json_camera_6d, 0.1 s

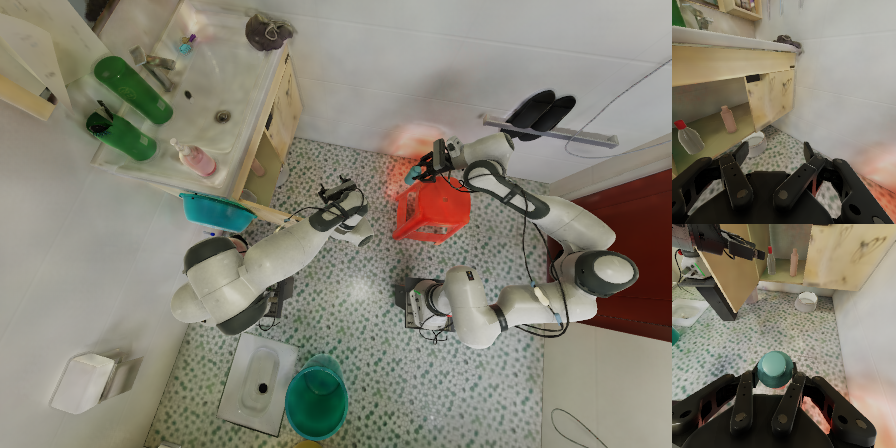R 364 -236 985, -62 11 77, 9 -97 22, 51. L -24 -195 954, -37 -74 56, 91 -41 6, 89. Camera 1550, -3 -23 -97
{"right": {"position": [0.364, -0.236, 0.985], "rotation": [-0.776, -0.210, -0.595, 0.094, -0.971, 0.220], "gripper": 0.051}, "left": {"position": [-0.024, -0.195, 0.954], "rotation": [-0.185, -0.537, -0.823, 0.909, -0.412, 0.065], "gripper": 0.089}}

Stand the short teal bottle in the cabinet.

{"right": {"position": [0.341, -0.239, 0.979], "rotation": [-0.782, -0.200, -0.590, 0.080, -0.971, 0.224], "gripper": 0.011}, "left": {"position": [-0.003, -0.191, 0.934], "rotation": [-0.149, -0.554, -0.819, 0.949, -0.312, 0.038], "gripper": 0.089}}
